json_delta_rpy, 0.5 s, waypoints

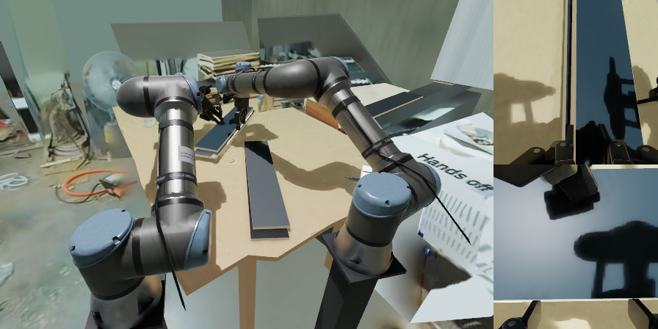R 844 -133 32, 2 5 -100, 87 -49 -1, 88. L 896 -28 58, 21 -60 -77, -41 -77 49, 29. Camera -401 111 584, 83 -18 -53, -22 -98 0

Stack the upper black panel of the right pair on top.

{"right": {"position": {"x": -5.6, "y": -13.4, "z": 44.3}, "rotation": {"roll": 0.4, "pitch": -0.4, "yaw": 0.1}}, "left": {"position": {"x": 6.4, "y": 10.5, "z": 42.7}, "rotation": {"roll": -0.4, "pitch": 0.2, "yaw": -0.4}, "grip": 0.32}}
